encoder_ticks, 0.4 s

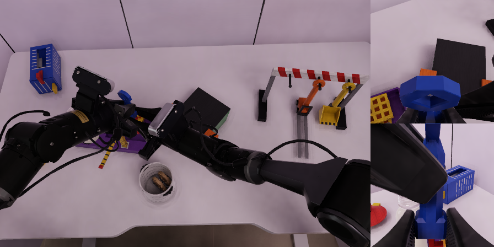R joints 50 111 -59 -12 -41 8, 317 130 234, 51 85 -10, 85 -52 -4, 20. L joints -22 69 -54 -19 30 18, 318 141 272, 62 -44 -65, -52 -85 8, 13. Camera -6 7 850, 44 2 -90, -1 -100 -3
2611,3308,1382,1912,1578,2135,20,1802,2838,1438,1833,2394,2258,13

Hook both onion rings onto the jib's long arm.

2612,3309,1382,1912,1578,2134,38,1803,2838,1441,1836,2390,2253,0
